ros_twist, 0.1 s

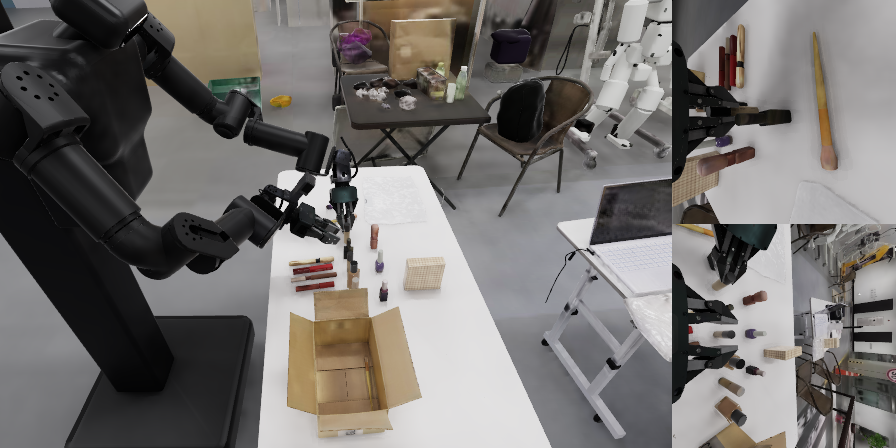R 490 12 145, 84 -1 -54, 0 -100 0, 30. L 528 139 71, 10 -56 -83, 98 17 0, 12. Camera 492 -793 860, 0 77 -64, 100 -1 0

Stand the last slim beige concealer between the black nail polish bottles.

right_twist: {linear: {x: 0.000, y: 0.000, z: 0.000}, angular: {x: 0.00, y: 0.00, z: 0.00}}
right_gripper: {position: 0.032}
left_twist: {linear: {x: 0.000, y: 0.008, z: -0.006}, angular: {x: -0.03, y: 0.00, z: 0.03}}
left_gripper: {position: 0.000}
